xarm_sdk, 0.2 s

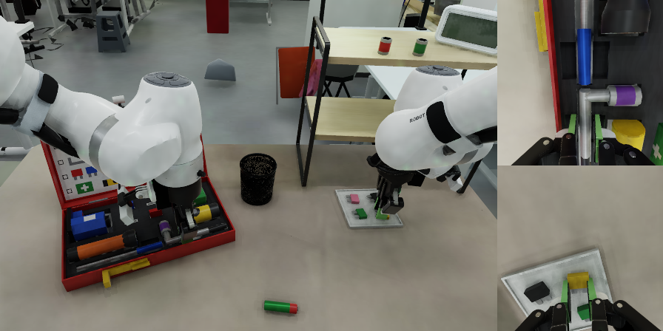R 477 -308 17, 0 0 -100, -99 16 0, 25. L 396 126 28, 0 1 -100, 93 37 1, 18. Camera -83 26 582, 79 -4 -61, -2 -100 3
right.set_servo_cartesian([476.6, -308.0, 16.6, 180.0, 0.3, -99.4])
right.set_gripper_position(261)
left.set_servo_cartesian([396.5, 125.6, 28.3, 179.6, -0.4, 111.4])
left.set_gripper_position(190)

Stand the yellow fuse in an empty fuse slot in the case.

right.set_gripper_position(0)
left.set_servo_cartesian([395.6, 125.5, 42.2, 179.9, -0.3, 111.3])
left.set_gripper_position(280)
